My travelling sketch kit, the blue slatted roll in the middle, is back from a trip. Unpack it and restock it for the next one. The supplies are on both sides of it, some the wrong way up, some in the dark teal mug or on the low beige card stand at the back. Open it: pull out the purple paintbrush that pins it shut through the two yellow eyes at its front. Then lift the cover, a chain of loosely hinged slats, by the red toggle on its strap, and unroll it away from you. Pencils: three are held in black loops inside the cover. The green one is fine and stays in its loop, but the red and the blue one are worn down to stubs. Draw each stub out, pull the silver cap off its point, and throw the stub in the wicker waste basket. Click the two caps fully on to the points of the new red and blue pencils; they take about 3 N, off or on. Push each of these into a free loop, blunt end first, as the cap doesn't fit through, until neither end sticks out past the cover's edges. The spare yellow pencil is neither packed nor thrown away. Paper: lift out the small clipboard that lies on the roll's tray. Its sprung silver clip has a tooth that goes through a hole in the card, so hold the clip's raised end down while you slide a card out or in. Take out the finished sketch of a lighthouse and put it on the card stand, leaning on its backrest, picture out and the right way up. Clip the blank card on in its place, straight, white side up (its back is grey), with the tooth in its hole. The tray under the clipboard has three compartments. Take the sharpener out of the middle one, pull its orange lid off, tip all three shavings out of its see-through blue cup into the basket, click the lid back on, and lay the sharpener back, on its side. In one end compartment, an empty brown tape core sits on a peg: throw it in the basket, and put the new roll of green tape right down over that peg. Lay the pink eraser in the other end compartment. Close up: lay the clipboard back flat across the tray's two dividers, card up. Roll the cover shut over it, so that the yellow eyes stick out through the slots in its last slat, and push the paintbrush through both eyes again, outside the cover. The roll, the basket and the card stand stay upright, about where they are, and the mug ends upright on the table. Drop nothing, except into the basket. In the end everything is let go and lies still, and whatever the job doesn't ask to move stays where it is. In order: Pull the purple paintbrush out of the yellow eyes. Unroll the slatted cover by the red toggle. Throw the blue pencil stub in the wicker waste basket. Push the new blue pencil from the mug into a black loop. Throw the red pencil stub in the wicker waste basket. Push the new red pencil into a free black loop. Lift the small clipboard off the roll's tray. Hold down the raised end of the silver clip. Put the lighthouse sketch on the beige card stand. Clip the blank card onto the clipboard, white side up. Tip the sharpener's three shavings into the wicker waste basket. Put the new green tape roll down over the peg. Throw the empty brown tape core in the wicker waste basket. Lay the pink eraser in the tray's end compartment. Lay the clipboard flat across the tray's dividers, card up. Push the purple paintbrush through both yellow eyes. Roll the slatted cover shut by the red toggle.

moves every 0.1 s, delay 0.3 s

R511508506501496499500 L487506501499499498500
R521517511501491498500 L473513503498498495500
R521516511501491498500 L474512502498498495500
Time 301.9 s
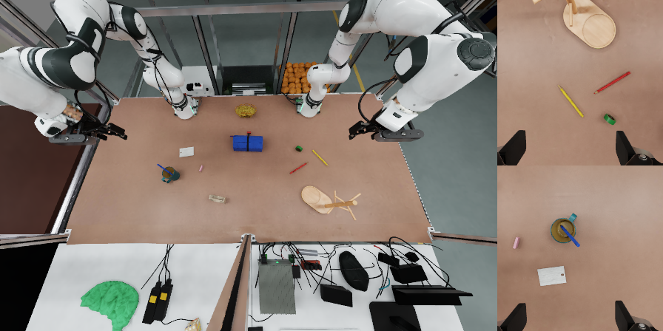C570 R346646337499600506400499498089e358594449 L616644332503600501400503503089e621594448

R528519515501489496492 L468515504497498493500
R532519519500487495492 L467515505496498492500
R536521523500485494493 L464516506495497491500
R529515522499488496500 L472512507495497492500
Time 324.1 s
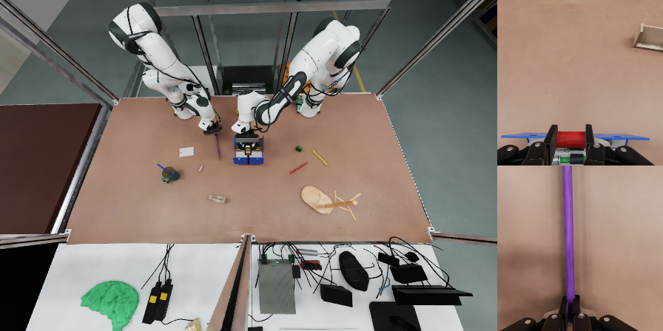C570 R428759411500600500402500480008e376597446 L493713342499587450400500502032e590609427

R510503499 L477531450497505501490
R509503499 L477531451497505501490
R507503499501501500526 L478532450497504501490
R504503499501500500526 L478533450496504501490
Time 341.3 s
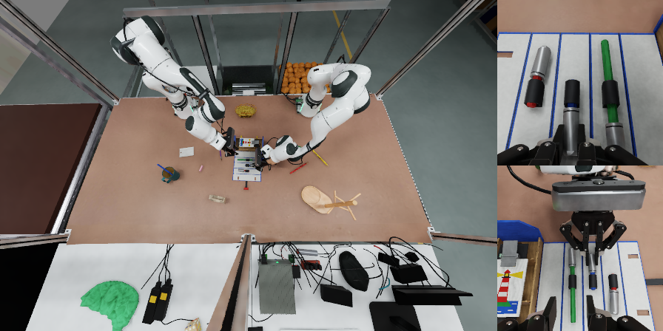C570 R477717354555584498495501400034e379602433 L502758343443582503506500600017e619640392

R523521521499500503500 L525491506
R515521511 L533490508498501503490
R508519502 L539490509497501504490
R502516495 L542484518494500509490
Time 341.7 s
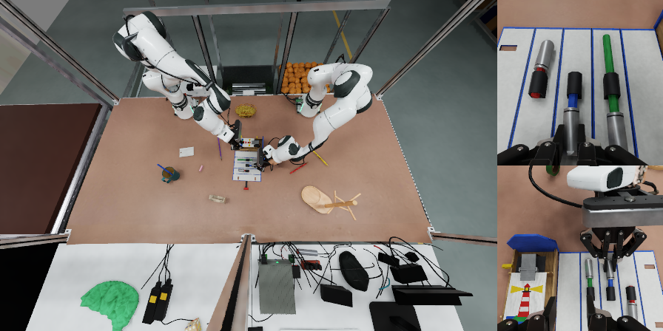C570 R485714363551586499494502400034e381601437 L506758342442582503505499600017e623640392

R500513492 L544479526492500513490
R500511494 L540477533491501514490
R502507497 L527471540494502512490
R503502499 L512465543496502510490
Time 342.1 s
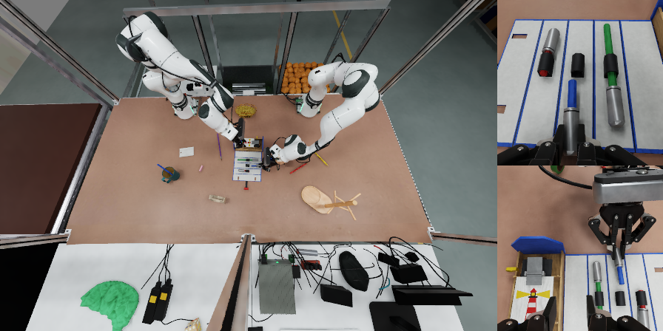C570 R488717365550587498494501400034e383602436 L517755342437577498502504600017e635639393

R503498500 L500467537497502507490
R503496501 L485467532500503501490
R503496501 L477470529502504496490
R503496501 L473470525503504491490
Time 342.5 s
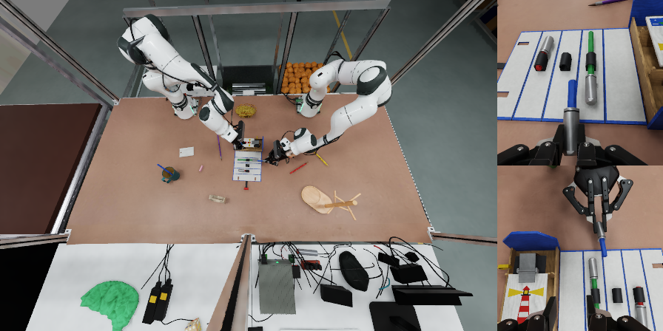C570 R488720364550587497493500400034e383603435 L524747351428569494500509600017e647638397

R502497500 L479476521504503489490
R500498500 L483479517504502488490
L487482512503501489490
L490484510503500490490
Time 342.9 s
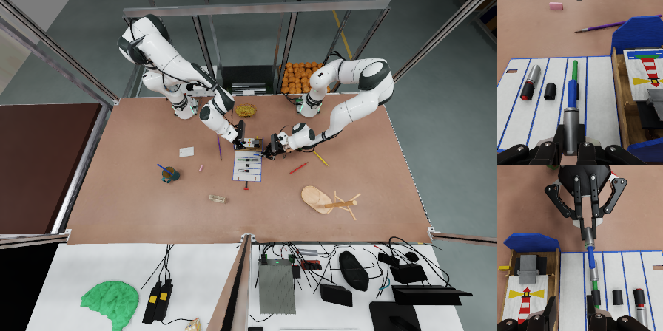C570 R489720364550587497494500400034e383603435 L515739358428569498504506600017e646633399

L492487509503500491490
L494490508503500492490
L495492507503500493490
L495492506502500494490
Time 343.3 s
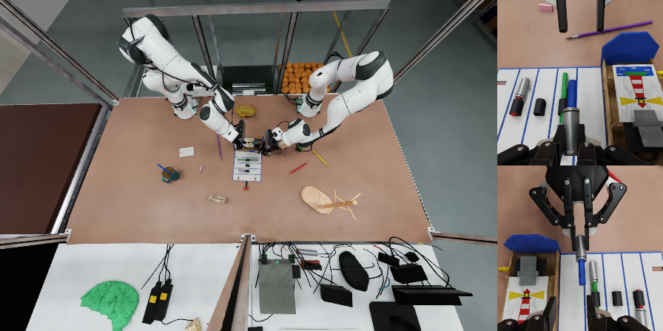C570 R489719364550586497494500400034e383603435 L510734361432573501506504600017e640626402

L496493506502500494490
L496492506502500494490
L496492506503500494490
L497493505502500495490
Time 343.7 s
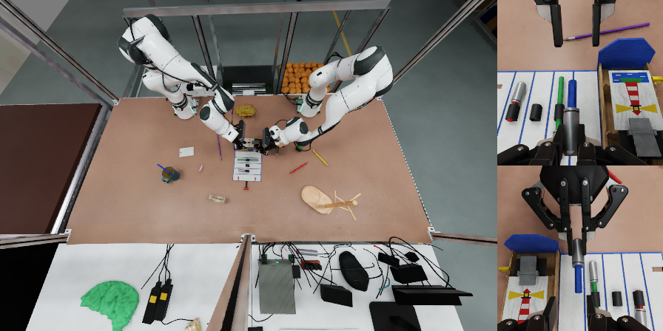C570 R489719364550586497494500400034e383603435 L507732362435576502506502600017e636623403

L499495504502499495490
L501496504501499496490
L502497504501499496490
L503498503501500496490
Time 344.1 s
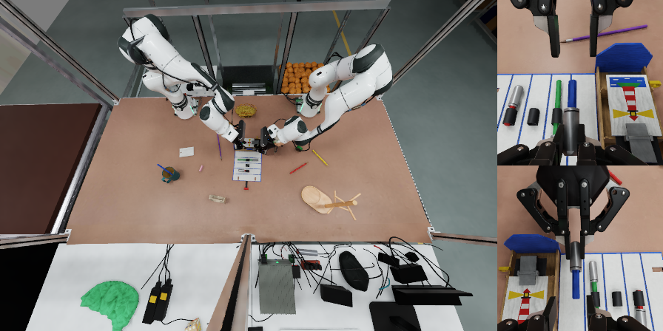C570 R489719364550586497494500400034e383603435 L506730363436577503507501600017e635622404

L503498503501500496490
L503498503501500497490
L502498502
L502499501
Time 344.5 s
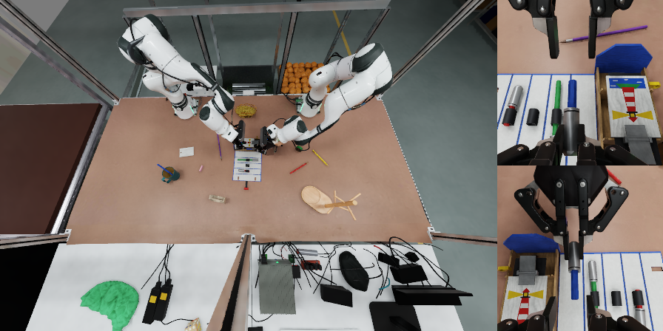C570 R488719364550586497494500400034e383603435 L506730363437578504506500600017e634621405

hold
L501502501
L500502501
L500502501
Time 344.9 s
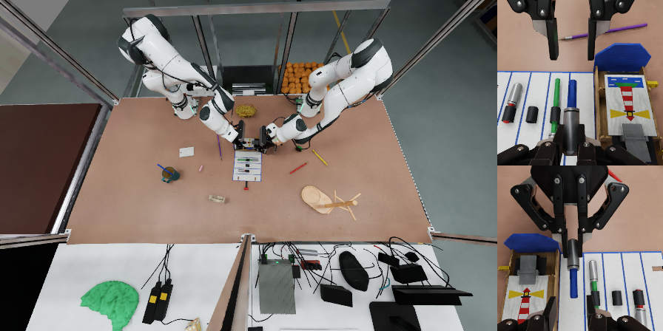C570 R488719364550586497494500400034e383603435 L506729363439579503505500600017e632619407

L500502501
L500502501
L500502501
L500502501
